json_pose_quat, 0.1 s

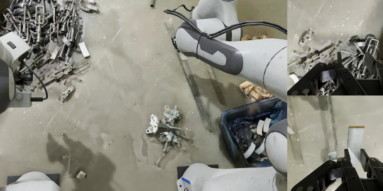R 502 -231 126, -5 0 -100, -19 98 1, 22. L 335 337 202, 0 0 -100, 0 100 0, 44. Camera 111 122 1046, 21 -20 -96, -5 -98 20
{"right": {"position": [0.502, -0.231, 0.126], "rotation": [0.027, 0.095, -0.995, -0.005], "gripper": 0.022}, "left": {"position": [0.335, 0.337, 0.202], "rotation": [0.002, 0.001, 1.000, 0.000], "gripper": 0.044}}

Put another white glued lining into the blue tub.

{"right": {"position": [0.427, -0.299, 0.150], "rotation": [0.039, 0.013, -0.999, -0.033], "gripper": 0.000}, "left": {"position": [0.334, 0.337, 0.202], "rotation": [0.001, 0.000, 1.000, 0.000], "gripper": 0.043}}
